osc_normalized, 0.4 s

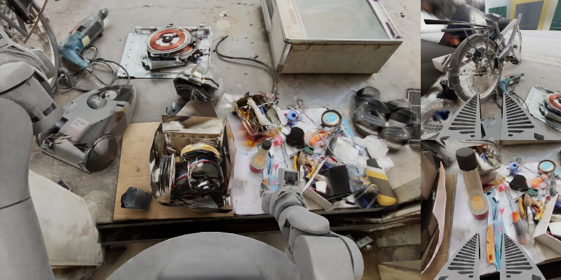R 497 -201 85, 55 -7 -83, -12 -99 1, 46. L 708 438 436, 72 55 -42, 61 -79 0, 47. Camera 260 2 827, 49 -1 -87, -1 -100 0

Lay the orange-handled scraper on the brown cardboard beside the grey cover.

[0.157, -0.021, -0.274, 0.004, 0.002, -0.024, 0.34, 0.000, 0.000, 0.000, 0.000, 0.000, 0.000, 0.20]
